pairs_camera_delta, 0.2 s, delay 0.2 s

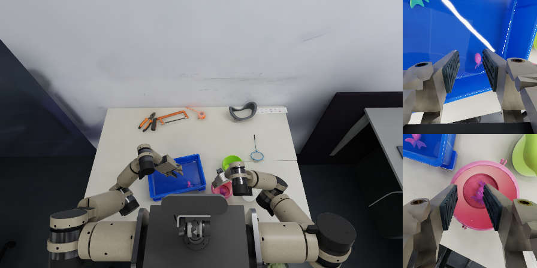R 89 251 1143, -15 42 90, 88 -35 31, 30. L -121 213 1197, 38 48 79, 90 -40 -19, 28. Camera 1241, -2 -52 -85

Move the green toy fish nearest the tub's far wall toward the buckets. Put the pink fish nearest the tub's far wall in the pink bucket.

R: position x=-28 y=-21 z=-24 rotation rx=+1.1 ry=-0.5 rz=+7.2 grip=+1 | L: position x=-28 y=-30 z=-11 rotation rx=+0.2 ry=+0.0 rz=-0.2 grip=+1
